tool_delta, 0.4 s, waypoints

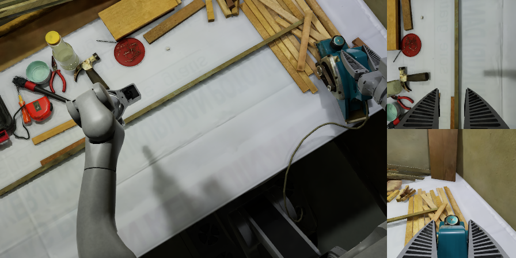R 487 1207 544, -23 49 84, 97 2 25, 59. L -222 1177 342, -4 97 22, 52 21 -83, 49. Camera 1381, 0 97 24, 100 0 0

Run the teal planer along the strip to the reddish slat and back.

R500504501498502499465 L503500499500501500501
